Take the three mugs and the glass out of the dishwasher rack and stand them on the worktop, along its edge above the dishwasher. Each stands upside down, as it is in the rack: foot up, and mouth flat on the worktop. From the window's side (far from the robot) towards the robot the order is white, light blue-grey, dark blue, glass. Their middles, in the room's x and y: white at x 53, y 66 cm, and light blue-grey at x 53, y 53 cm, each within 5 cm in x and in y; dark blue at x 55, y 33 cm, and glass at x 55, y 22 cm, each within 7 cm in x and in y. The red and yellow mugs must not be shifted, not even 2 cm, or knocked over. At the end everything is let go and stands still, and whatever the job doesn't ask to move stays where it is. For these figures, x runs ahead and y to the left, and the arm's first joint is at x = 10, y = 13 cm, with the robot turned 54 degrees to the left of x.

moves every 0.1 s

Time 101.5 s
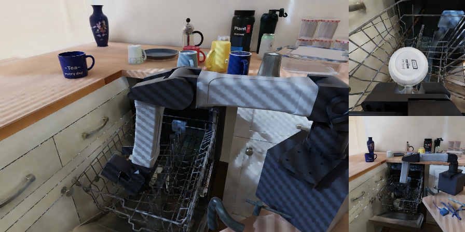C528 R469643390492554584600504507013

R478437505507503508490
R480436503507503507490
R485434501506503505490
R490431498506502503490
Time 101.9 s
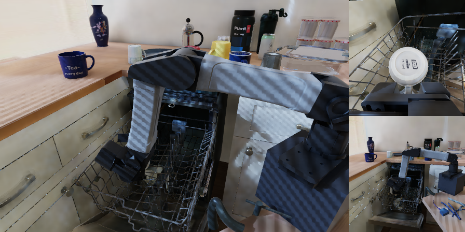C528 R465631390491553584600507506013

R493423499505500502490
R494415503504499501490
R494405509502497500490
R494398513501495499490
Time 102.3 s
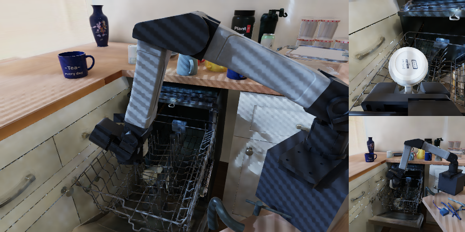C528 R465615389490555583599506508013

R497394516500493498490
R503394519499493496490
R511399524498492493490
R516405525497491491490
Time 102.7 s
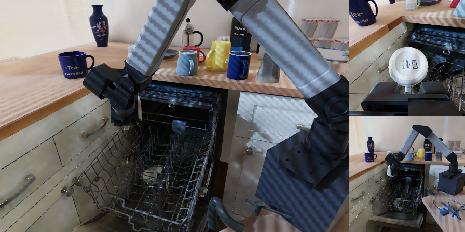C528 R462582395483559579598507516013

R523414533497490490490
R525419540497490490490
R524425553497490491490
R522425562498489494490
